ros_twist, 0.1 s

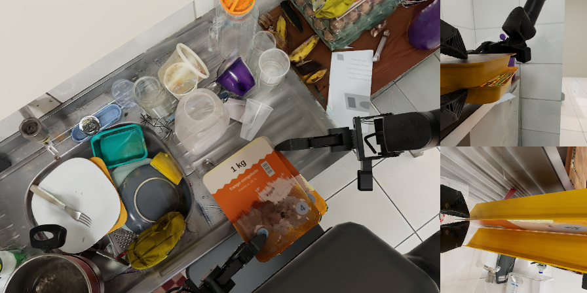R 273 -184 85, 50 84 -23, -2 28 96, 6. L 128 -20 102, 16 -97 -19, -2 19 -98, 44. Camera 217 30 970, 15 -11 -98, -57 -82 0

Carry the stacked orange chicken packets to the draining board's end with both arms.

right_twist: {linear: {x: 0.005, y: -0.059, z: -0.003}, angular: {x: 0.00, y: 0.00, z: 0.00}}
right_gripper: {position: 0.000}
left_twist: {linear: {x: 0.000, y: -0.059, z: -0.002}, angular: {x: 0.00, y: 0.00, z: 0.00}}
left_gripper: {position: 0.038}
